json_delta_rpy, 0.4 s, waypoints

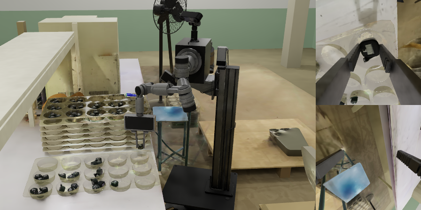R 394 -408 58, 55 -1 -84, 84 -2 55, 92. L 257 576 82, 0 1 -100, -99 -11 0, 31. Base. Head 59 43. Camera -266 2159 921, 24 -91 -34, -97 -26 0

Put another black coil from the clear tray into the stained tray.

{"right": {"position": {"x": 0.1, "y": 0.0, "z": 0.0}}, "left": {"position": {"x": -1.8, "y": -0.6, "z": 149.2}, "rotation": {"roll": -0.3, "pitch": 0.0, "yaw": -15.4}, "grip": 0.00}}
